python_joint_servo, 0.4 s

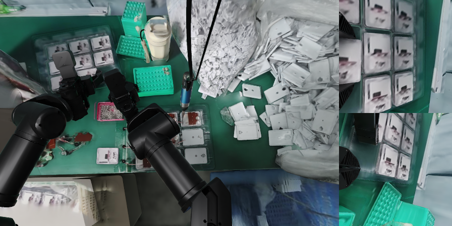R joints -72 -3 83 -41 -77 19 -11, 735 47 28, 76 37 -53, 44 -90 0, 0. L joints -72 8 -59 -35 83 35 41, 751 157 19, 67 13 -73, 20 -98 0, 71. Camera 413 -138 755, 25 0 -97, 0 -100 0
right.servo_j([-1.256, -0.059, 1.443, -0.712, -1.350, 0.330, -0.197])
right.gripper.move(0.000)
left.servo_j([-1.260, 0.140, -1.031, -0.605, 1.457, 0.606, 0.723])
left.gripper.move(0.071)

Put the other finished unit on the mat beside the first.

right.servo_j([-1.252, -0.060, 1.443, -0.711, -1.351, 0.329, -0.197])
left.servo_j([-1.256, 0.164, -1.021, -0.656, 1.474, 0.623, 0.756])
left.gripper.move(0.067)
